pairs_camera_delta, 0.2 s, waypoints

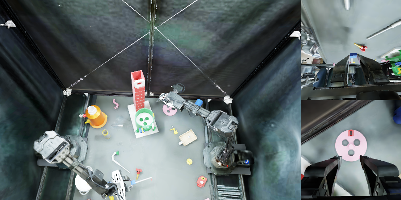R 134 36 1246, 10 24 97, 85 49 -21, 34. L -109 467 1041, 44 25 86, -31 -86 41, 22. Camera 1226, 4 -44 -90

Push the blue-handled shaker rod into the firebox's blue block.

R: position x=+8 y=-10 z=-1 rotation rx=+0.5 ry=+0.3 rz=+1.5 grip=+1 | L: position x=+10 y=-10 z=+0 rotation rx=-0.2 ry=-2.8 rz=-6.0 grip=-22
